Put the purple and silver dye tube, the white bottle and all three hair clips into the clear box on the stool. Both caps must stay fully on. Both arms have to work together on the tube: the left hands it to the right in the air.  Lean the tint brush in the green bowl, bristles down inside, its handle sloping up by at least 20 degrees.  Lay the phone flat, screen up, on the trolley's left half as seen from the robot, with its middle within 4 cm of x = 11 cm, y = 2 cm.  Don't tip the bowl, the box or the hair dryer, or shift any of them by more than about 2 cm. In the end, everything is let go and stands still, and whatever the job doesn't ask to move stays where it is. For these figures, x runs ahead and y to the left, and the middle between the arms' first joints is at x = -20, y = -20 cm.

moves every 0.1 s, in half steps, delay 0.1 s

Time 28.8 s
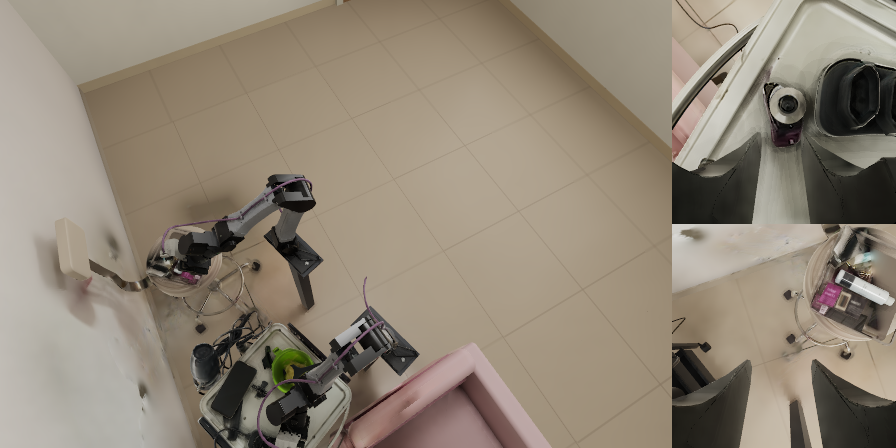C565 R380809353424564487484501599045 L471832222485561422402499519029

L490504499501508501500
L492504500500506500500
L493506502501506499500
L493506502501506499500
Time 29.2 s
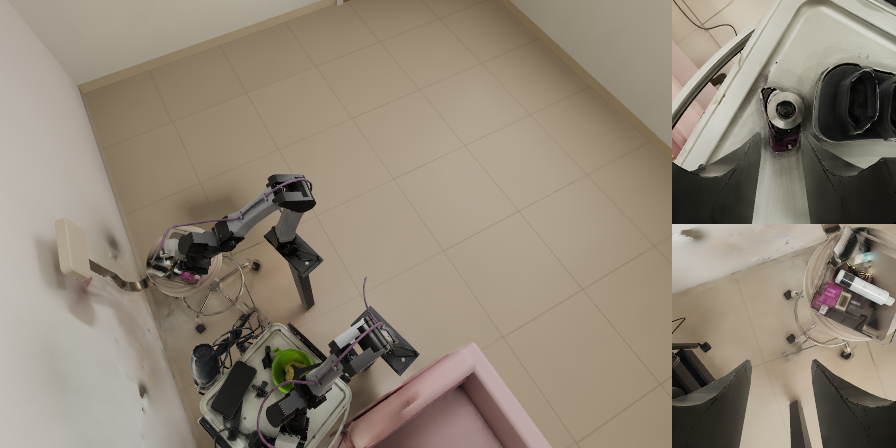C565 R380809353424564487484501599045 L470832222484561422402499519029

L493504502501506499500
L494502500
L494500500
hold
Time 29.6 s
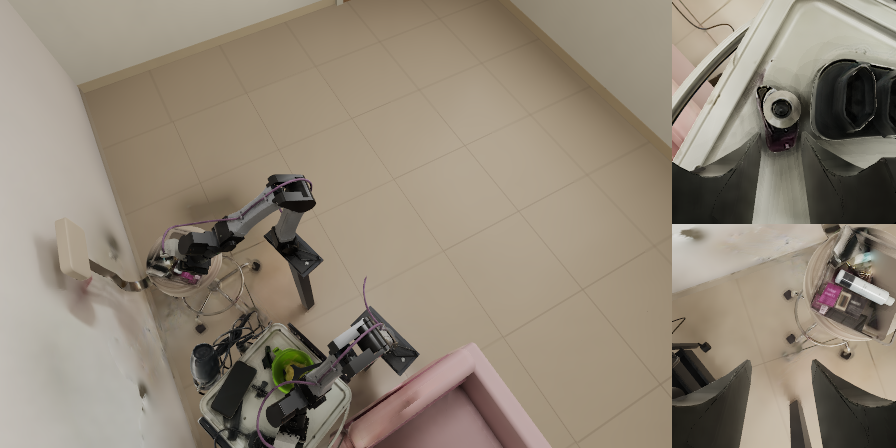C565 R380809353424564487484501599045 L470832222483562423402500521029

hold
hold
hold
L500500500500500500470
L500500500500500500470
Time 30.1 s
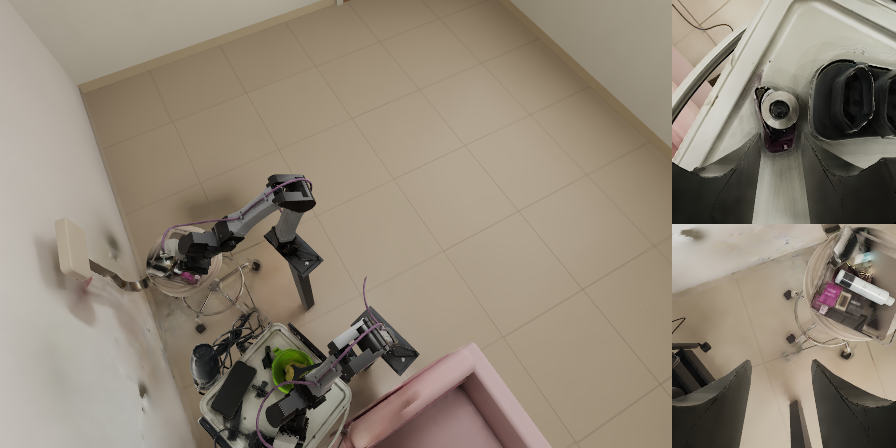C565 R380809353424564487484501599045 L469832222483562423402499522022

L500500500500500500478
L500500500500500500478
L500500500500500500478
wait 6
L497478500497500506490
L494458500493500510490
L500432508492500512490
L506410514491500516490
R508496491497492500500 L524388530489504517490
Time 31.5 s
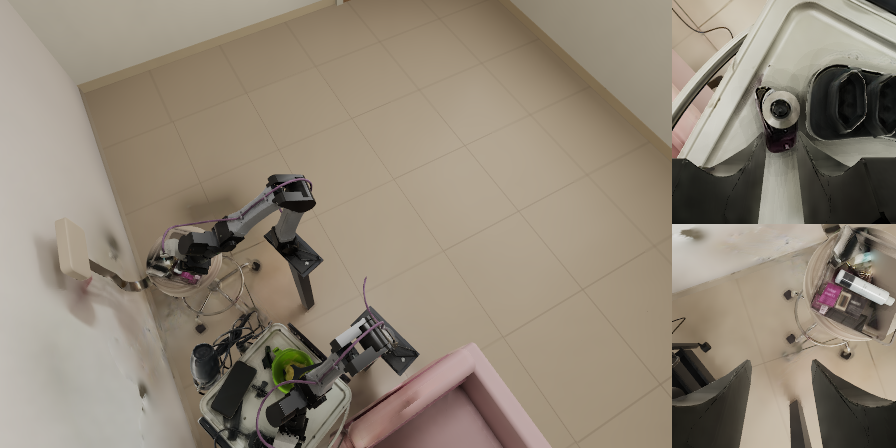C565 R380809353424564487484501599045 L469826222480559422402496522022

R519492482496482502500 L536384550489506517490
R534486469492466503500 L545424572496520507490
R546482459492454503500 L543464580501532499490
R557480447489440503500 L523494581502552491490
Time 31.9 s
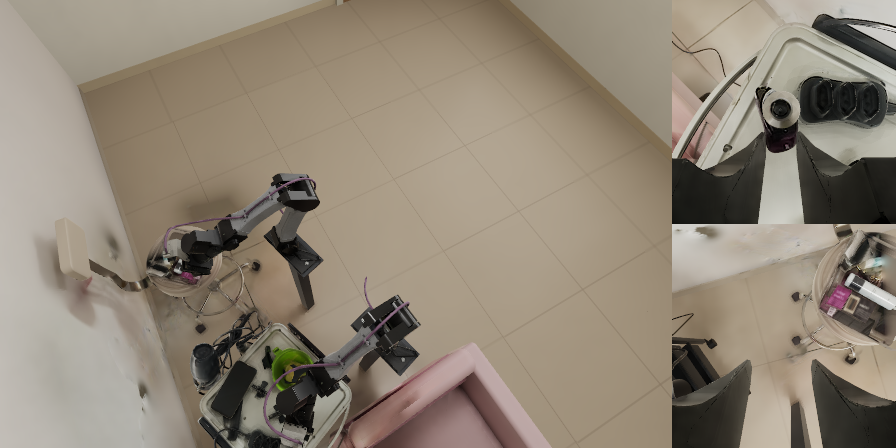C565 R384807350426563476473504596045 L474809229471553420405489528022

R565478438487432502500 L500500579500568492490
R571478432486424503500 L481498583498582496490
R574476429485422505500 L472498589497590497490
R576474429483420504500 L470498595497596500490
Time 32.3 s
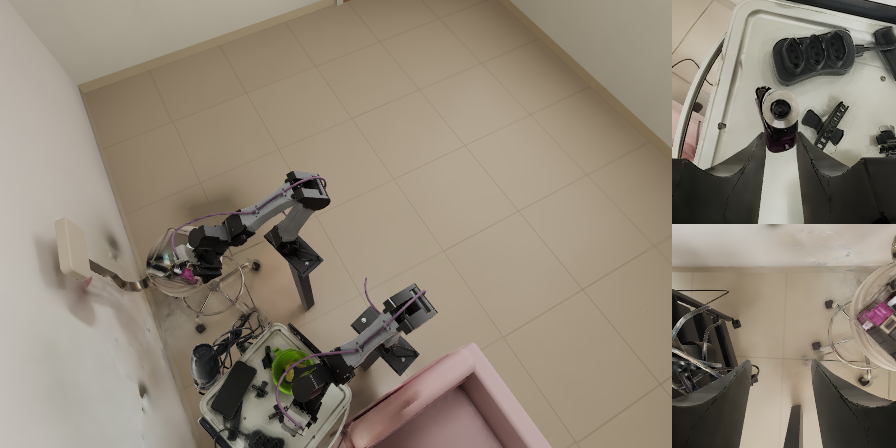C565 R395803340438559448442510581045 L472807240446553435420491560022

R579474429483420504500 L469496599496598502490
R579468429480418506500 L467488603496600504490
R576458429478418509500 L466482608496602507490
R575450428478418512500 L472480604496598510490
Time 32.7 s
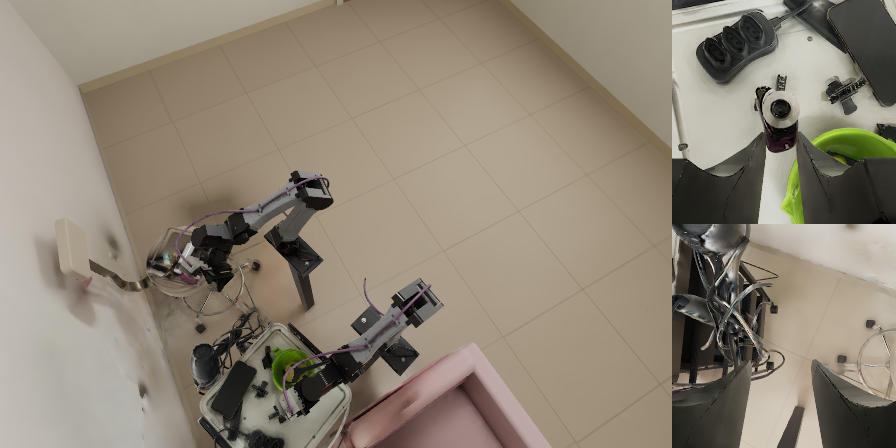C565 R407802332464556425417517553045 L467806252422552466455491589022

R573444423476418514500 L471468599495594514490
R571442424475418512500 L470456592494590519490
R572444428475418512500 L469450586494588519490
R571444429472418512500 L471454585494586519490
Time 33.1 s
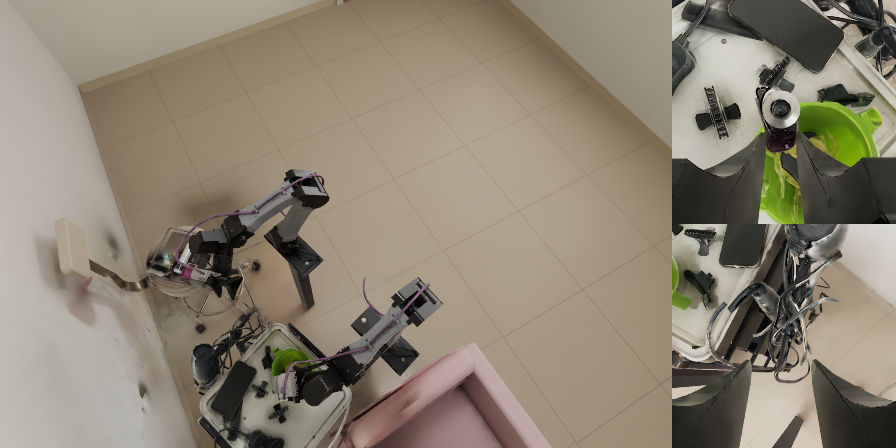C565 R419797321497548413403520514045 L463802264413548502497490599022

R571442429471420514500 L474454582495586520490
R569444431471422514500 L475452583494586521490
R570444434469422513500 L475450583494586524490
R565446435468424514500 L475448583493584529490
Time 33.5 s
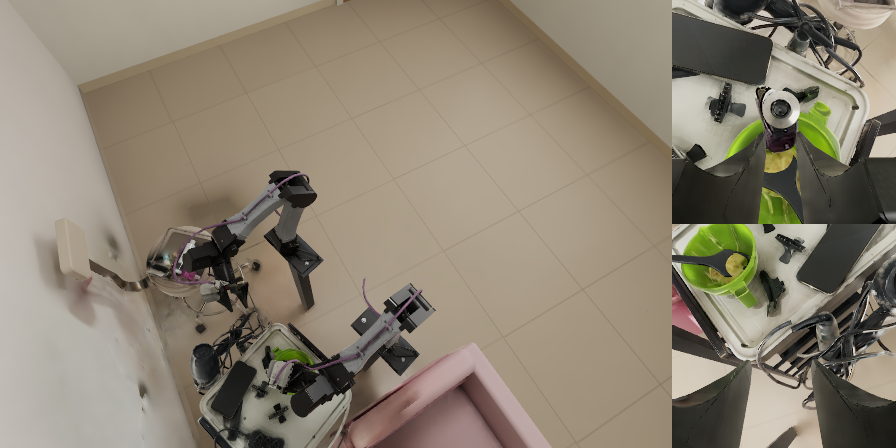C565 R432792312534541415406521473045 L460798274419546537536488593022

R561446434465426514500 L474448582491584530490
R550450440464434516500 L476450570493574531490
R539456443464442516500 L475454559491566533490
R525462452464456516500 L479460546493552531490
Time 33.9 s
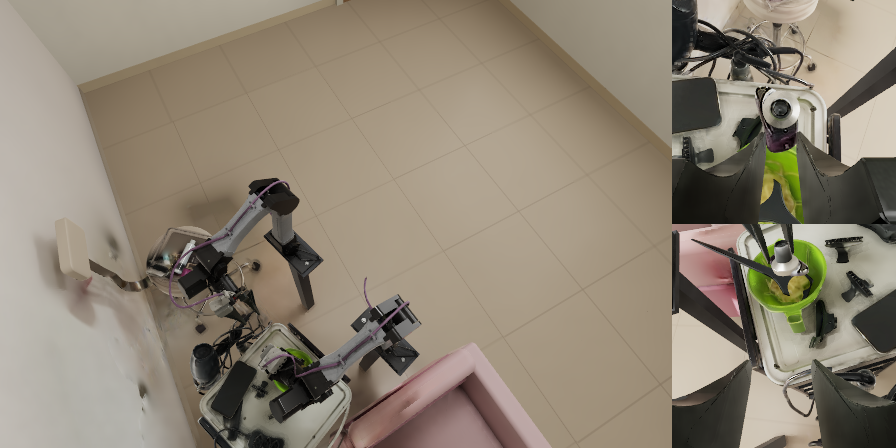C565 R443787304562535430422519440045 L457793285436542565567489573022

R520468458467464513500 L482466538494544530490
R509474470474478511500 L488472527497528524490
R500480476478486509500 L491478519499518521490
R496482483485494505500 L496482516503510514490
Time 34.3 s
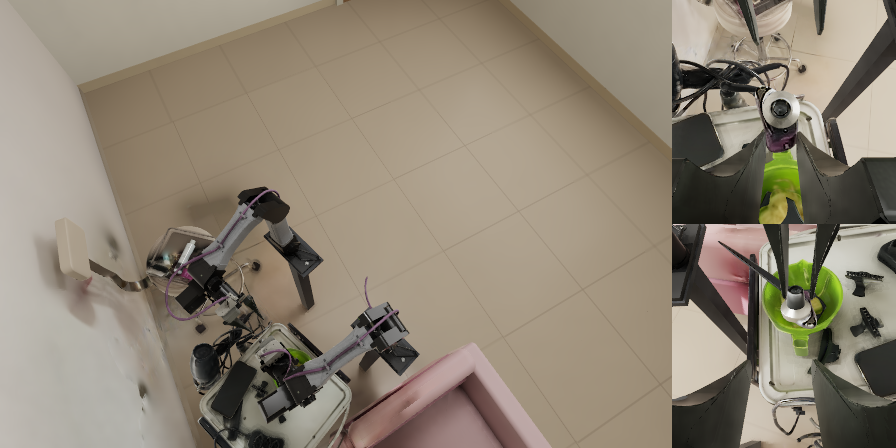C565 R446785301570532436431509428045 L455791287443539572579499562022

R497484486489496500500 L499484516505506510490
R498486487491498498500 L502486515506506505490
R498488487491498498500 L504488517509504502490
R498490490494498497500 L501488514506504503490
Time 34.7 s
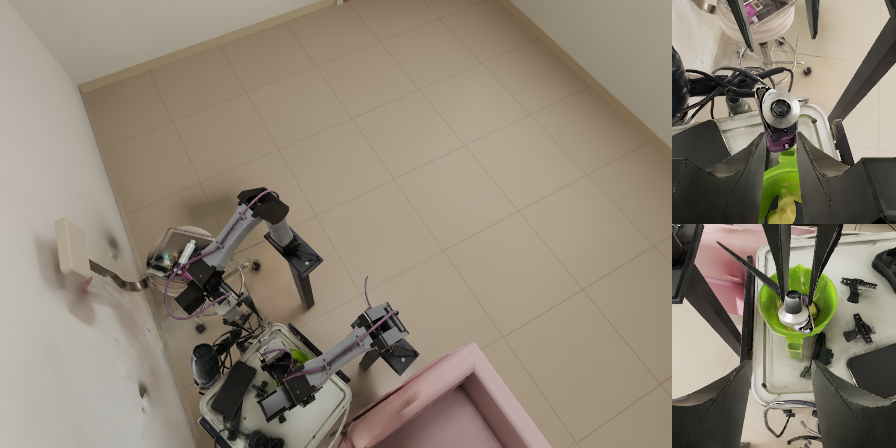C565 R446784300571531436432506427045 L454790288444538574580501560022

R498492493 L502492510
R500496497 L500494506
L501496501
hold
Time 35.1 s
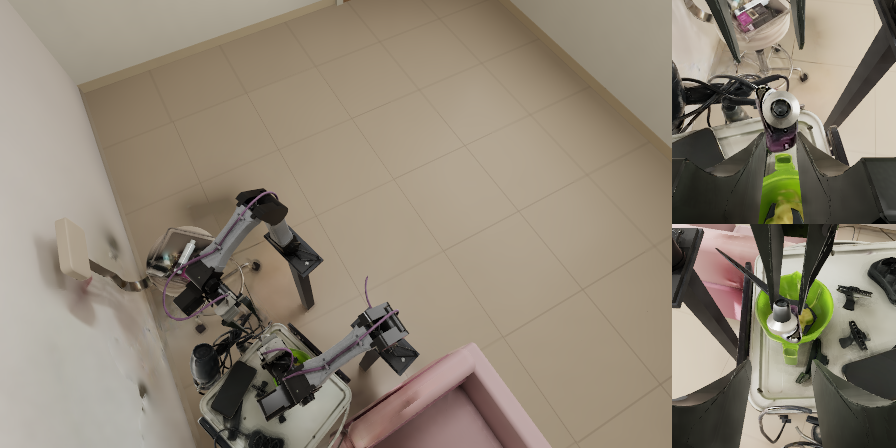C565 R445783299571529436432504427045 L454789289444536575581501559022

hold
hold
hold
R505504491
R513508482
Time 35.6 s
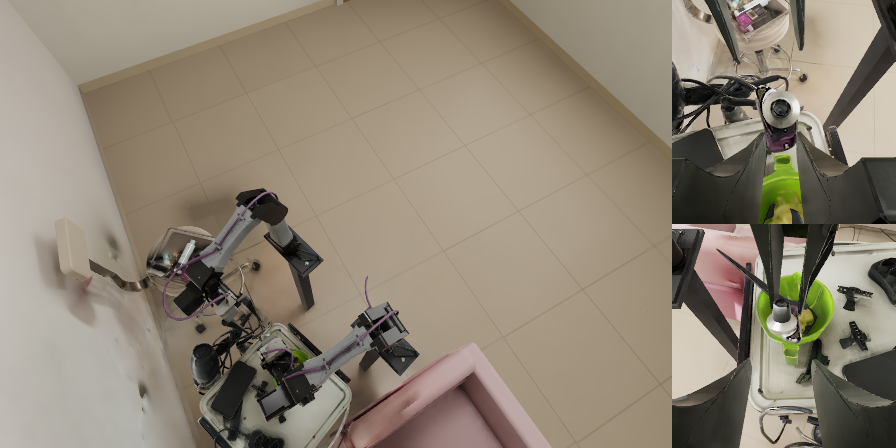C565 R446783299571529436433504426045 L454789289444536575581501559022

R526514475
R540520480510504493500
R548518490515506489500
R544516497519506488500
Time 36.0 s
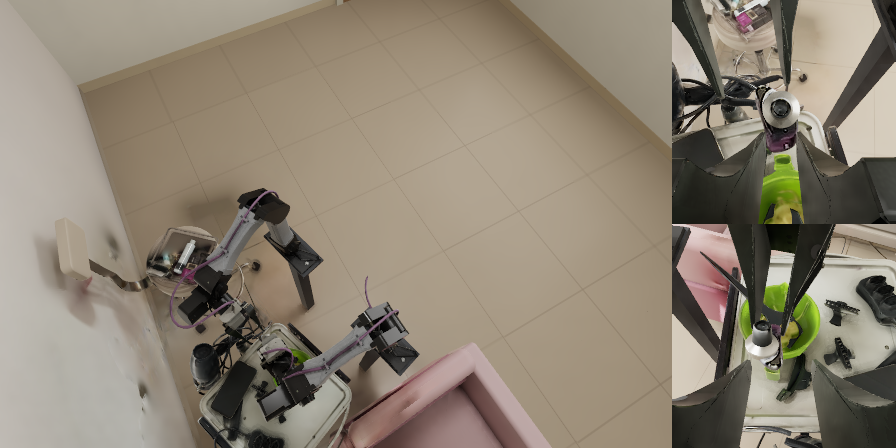C565 R450785291572527436434496425045 L454789289444536575581501559022

R531516502519508488500
R521518503517508491500
R513514509514508494500
R508510512511506497500
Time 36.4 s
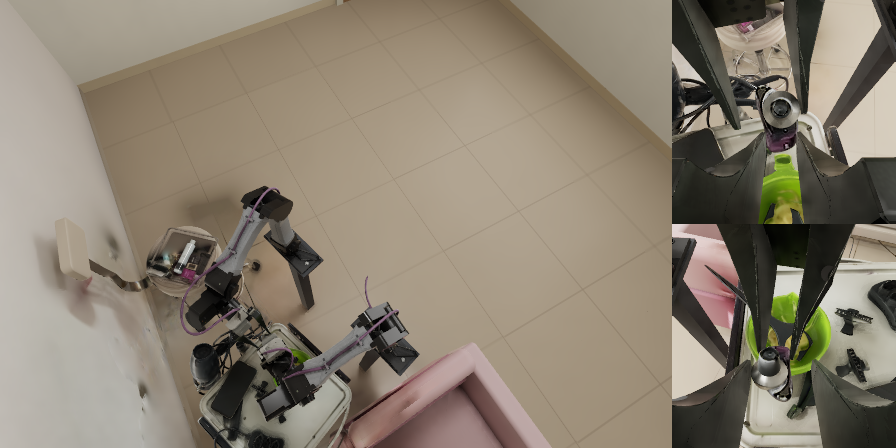C565 R454786290573527437434503425045 L454789289444536575581501559022

R503506511508506500500
R502506510506504503500
R502506510504504501500
R500506508
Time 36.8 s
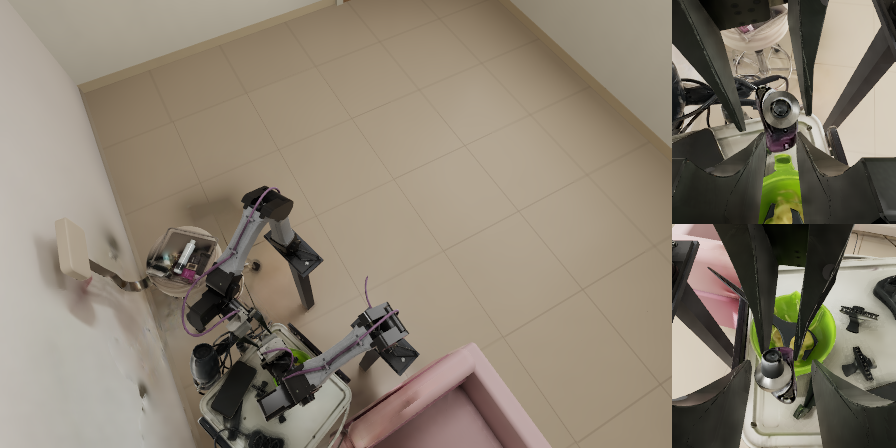C565 R454786290572528437433505426045 L454789289444536575581501559022

R500506508
R499504504
R499502501
hold
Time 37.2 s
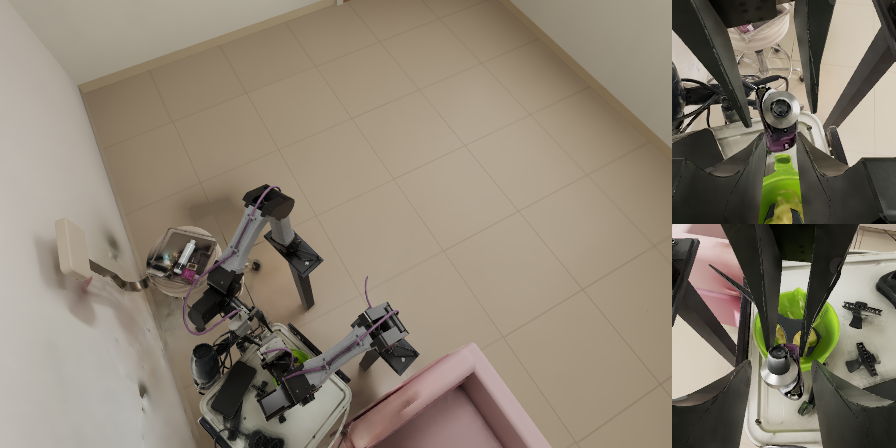C565 R454787291571529436432506427045 L454789289444536575581501559022

hold
hold
hold
R499500501499500501460
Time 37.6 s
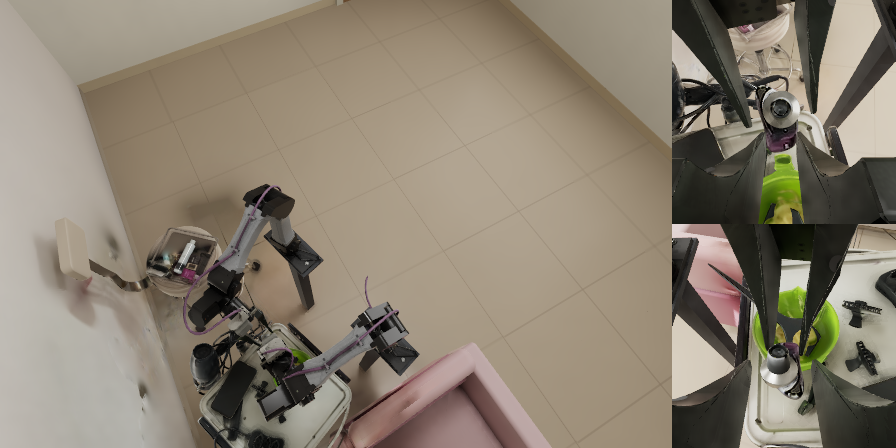C565 R454787291571529436432506427045 L454789289444536575581501559022

R499500501500500500460
R500500500500500500475
R500500500500500500475
R500500500500500500475
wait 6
L499502499500500500527
L499502499500500500527
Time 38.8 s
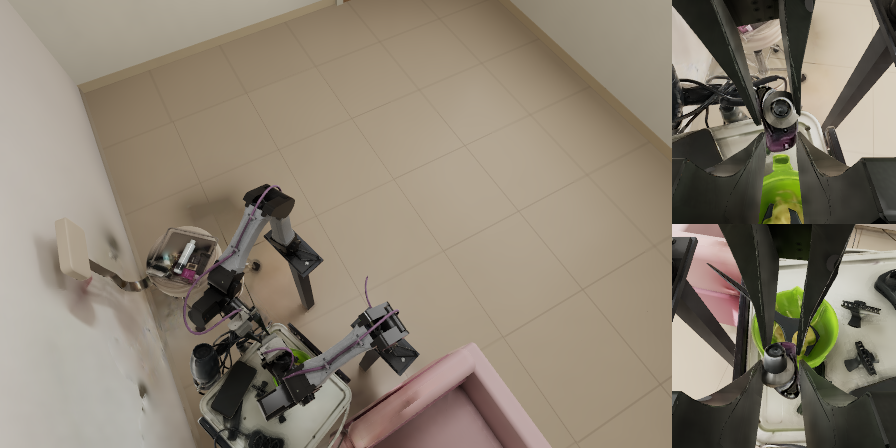C565 R454787291571529436432505427026 L455789289445536575581500559025

L500500500500500500522
hold
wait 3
L500492476500496503500
L502482450499492501500
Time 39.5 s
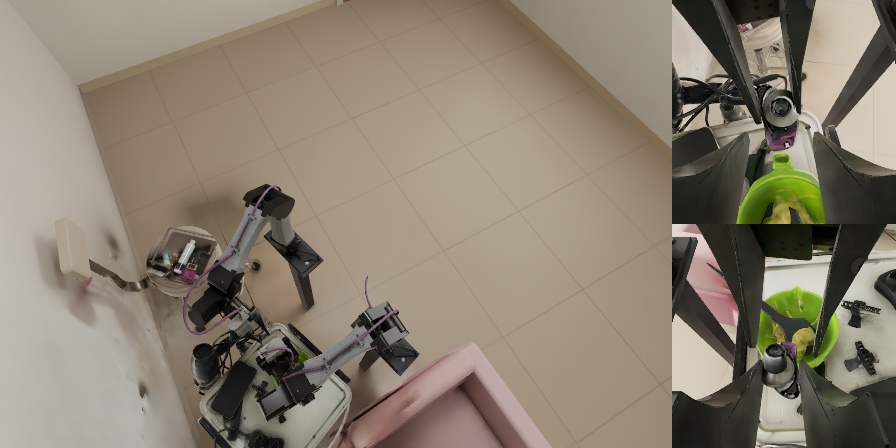C565 R454787291571529436432505427026 L455788289445536575580500559048

R482494516 L527472424497482503500
R466488531 L547474408499476504500
R434480548492512506490 L579484432503468497500
R407472550481524515490 L593480458501464496500
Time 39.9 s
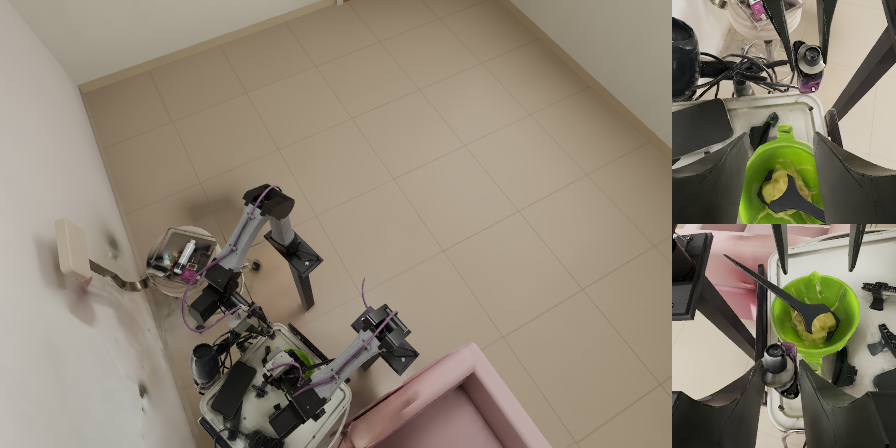C565 R451788298570532436430514430026 L463783275435537566570497571048

R405488562484542515490 L592482474501456490500
R414498570486554515490 L582494467505446483500
R417508576497562506490 L570508450509438476500
R412516577508568494490 L566518441513432471500
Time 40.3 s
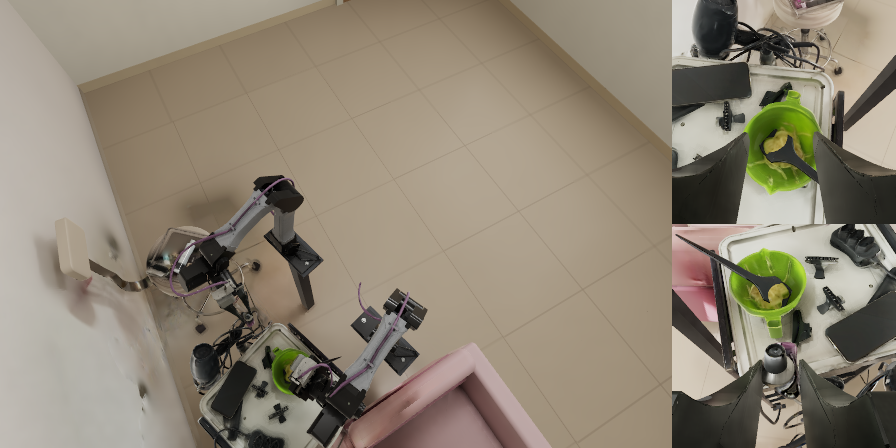C565 R435787310546531417412500452026 L476777268420540544549503587048

R403520576512572490490 L568520441519426468500
R397520579514574488490 L574522443526422466500
R391518579512576487490 L580524443530418465500
R387518578512576487490 L581528442530416465500
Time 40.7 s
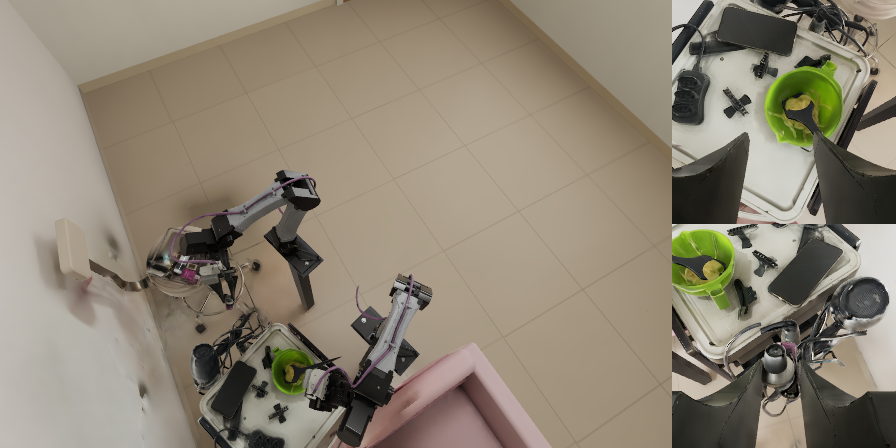C565 R417788322509533406400499490026 L487775258414549512512497599048

R386532582511576483490 L584530439527414468500
R382544587511576483490 L585528437524412468500
R379566593511578480490 L585524437521412471500
R375582594510578477490 L584518436519414474500
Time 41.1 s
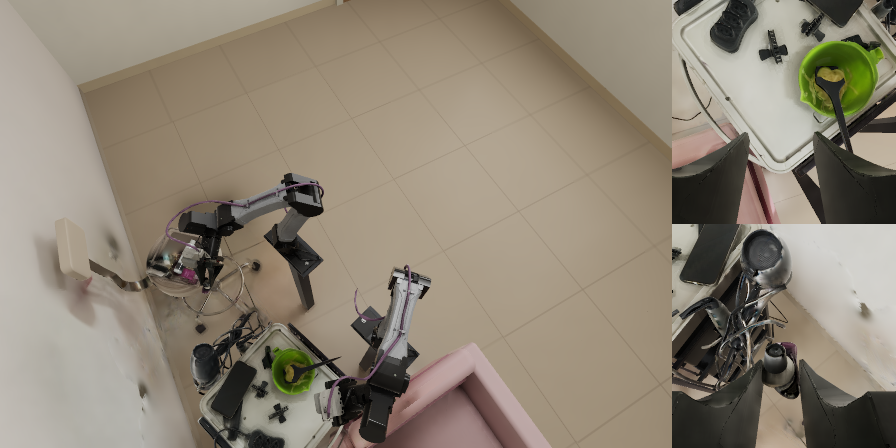C565 R397791335471535411405497530026 L499776248423562481470491595048

R381606597509576473490 L585510434515416475500
R384616597506574473490 L586502433510418477500
R392626596506570473490 L578496436506426479500
R398634596506566473490 L573498442505432480500
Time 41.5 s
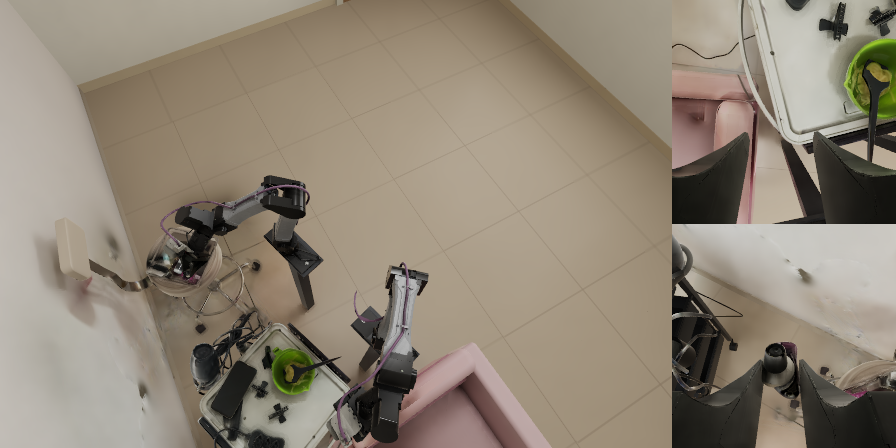C565 R376806349444540428421501562026 L511776240443571459436493576048

R402640595505562474490 L559502451506444484500
R405642594505562477490 L549508458507454487500
R403638593505560477490 L533508470505468491500
R396628595506560481490 L520508478503478494500
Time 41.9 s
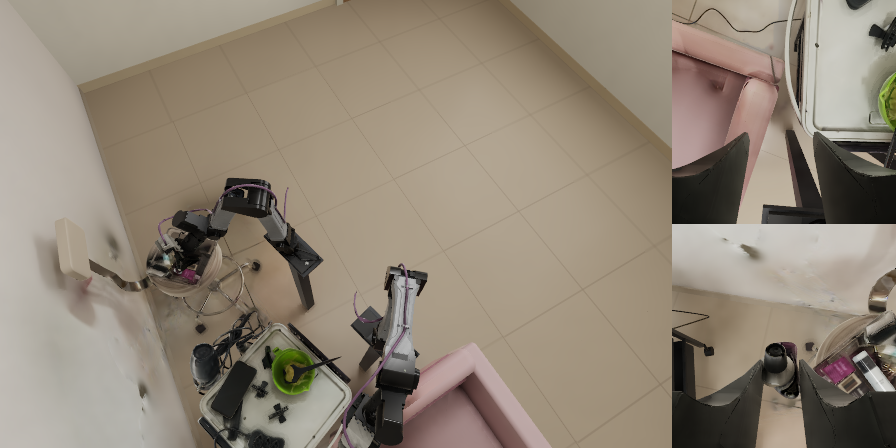C565 R361830361431549447443507582026 L518775235458575449421497561048

R382616598507560487490 L512506481503486497500
R382616601507562490490 L509506484503490497500
R387620602507562490490 L508506486503492497500
R388622604507562490490 L508506486503492497500
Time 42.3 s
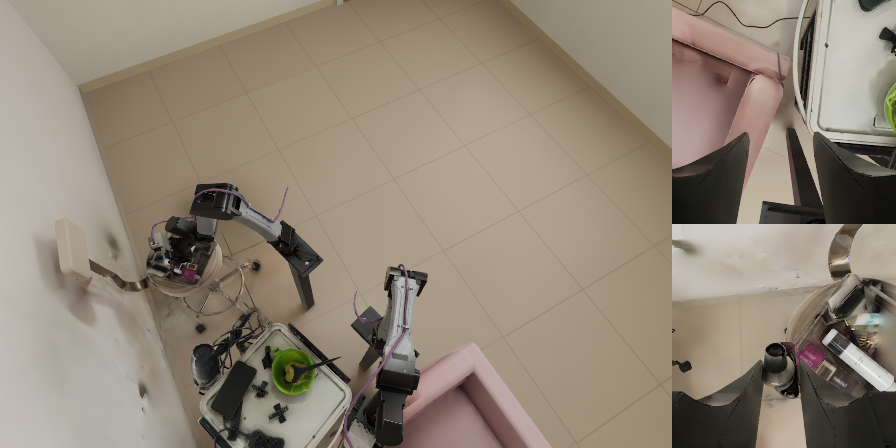C565 R344850373423555469467507594026 L519775234460575448419497558048

R390622605508562491490 L505506488501494499500
R390620605508562494490 L504502493
R399624600507560493490 L503500497
R410630597507558490490
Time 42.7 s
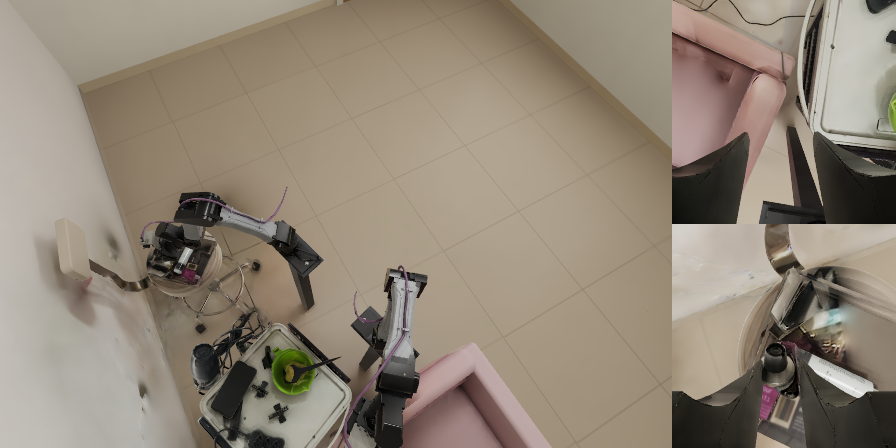C565 R326869386420559491493505600026 L519776233462576447417498556048

R442632577507546493490
R466630558506534497490
R489618539503522497490
R497602527503514500490
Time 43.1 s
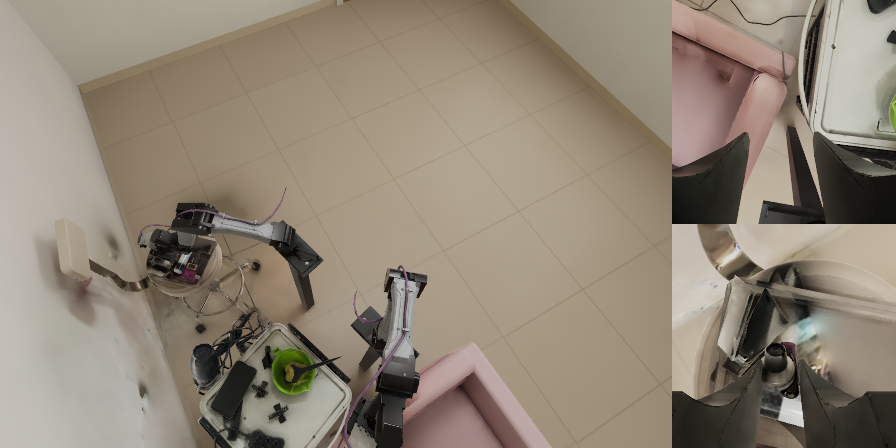C565 R318890392422563505509503600026 L519776233462576447417498556048

R495576523503510503490
R491562522503510503490
R492540520503508503490
R496524519501508501490
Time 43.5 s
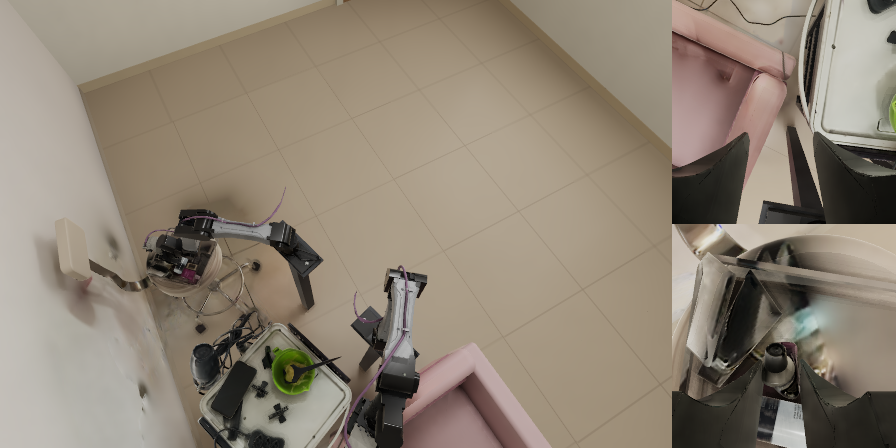C565 R318900393422563506510503599026 L519776233462576447417498556048

R498516517501508501490
R496514519503508503490
R496514519503508503490
R498514517503506500490
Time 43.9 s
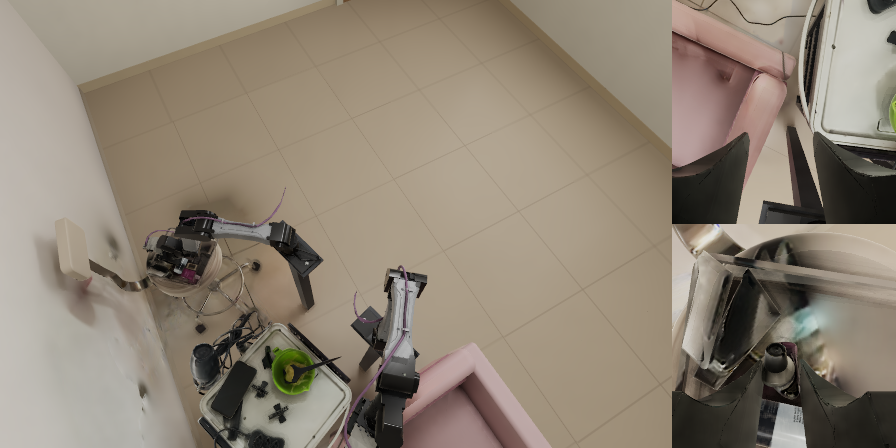C565 R317900393422562507511503599026 L519776233462576447417498556048

R502514515
R503510511
R503508508
R503506503
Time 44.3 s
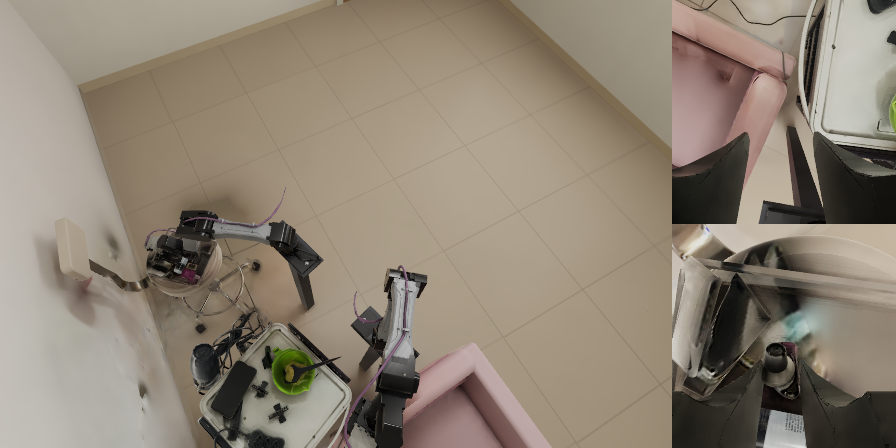C565 R317901395422562510514502599026 L519776233462576447417498556048

R503504500
hold
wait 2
R500500500500500500517
R499500499499500501517
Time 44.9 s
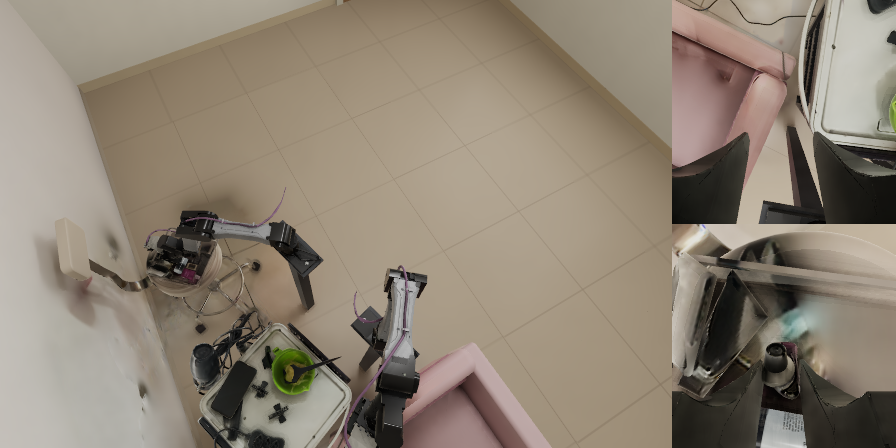C565 R318902395422562510514502599027 L519776233462576447417498556048

R500500500499500501515
hold
hold
hold
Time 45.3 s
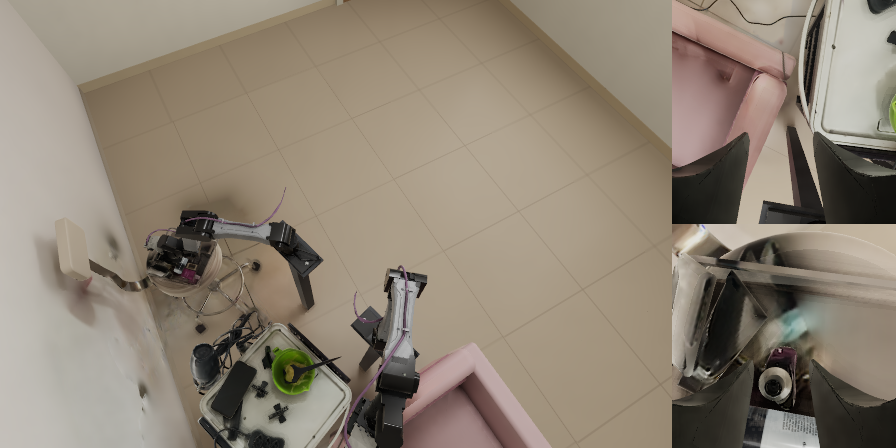C565 R318902396422562510514502599042 L519776233462576447417498556048

hold
R486466501500500506500
R470430503502500510500
R472386504502500510500
R470340503502500513500
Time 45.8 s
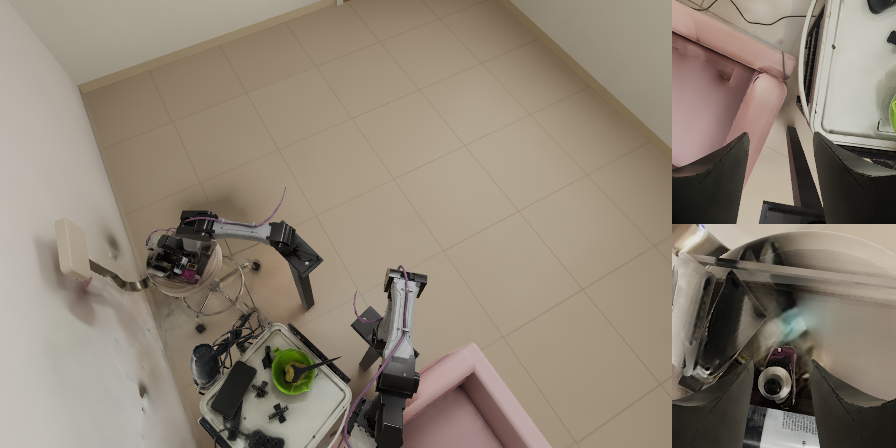C565 R319901395423563510514502599042 L519776233462576447417498556048

R494312492502494510500
R526312478502488504500
R563338452504472498500
R584362430506458497500
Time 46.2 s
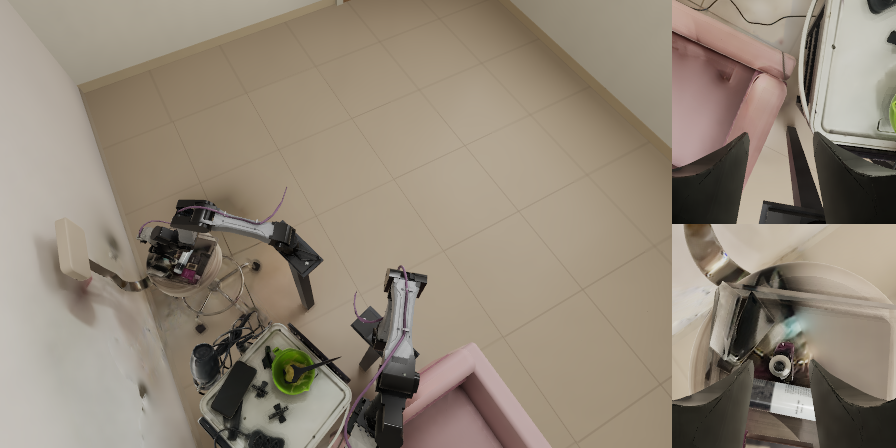C565 R323874394422562508512502599042 L519776233462576447417498556048

R588370410510438498500
R586366392511424502500
R584360376514414505500
R588360369513410507500
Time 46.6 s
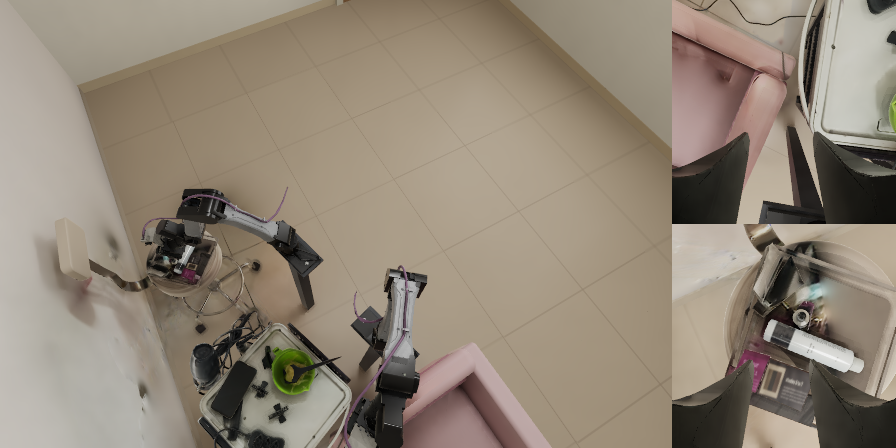C565 R339857383426566488483499599042 L519776233462576447417498556048

R610376372513410501500
R630392377511410497500
R640402381510410495500
R643404384507410495500
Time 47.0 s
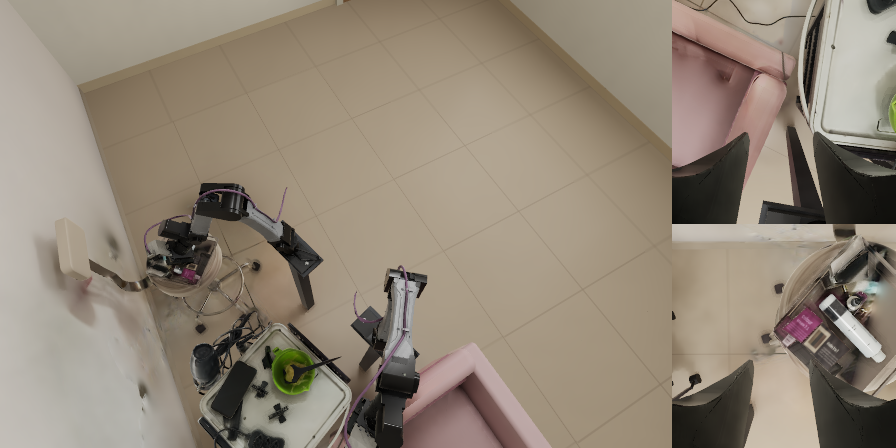C565 R360841366443573463444499583042 L519776233462576447417498556048

R631398384507412501500
R620396385505412507500
R613404387503414511500
R606412388502414513500
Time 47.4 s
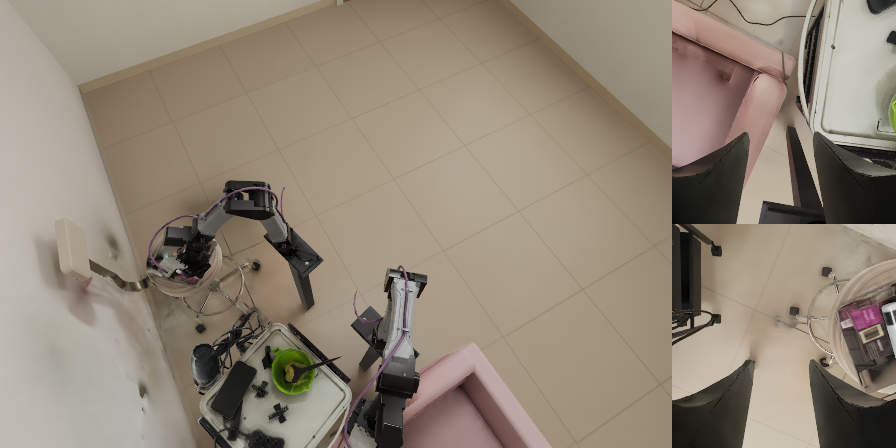C565 R383828349470579447415503553042 L519776233462576447417498556048

R597418389501414514500
R589420389499416516500
R588432390499418516500
R588442390498418514500
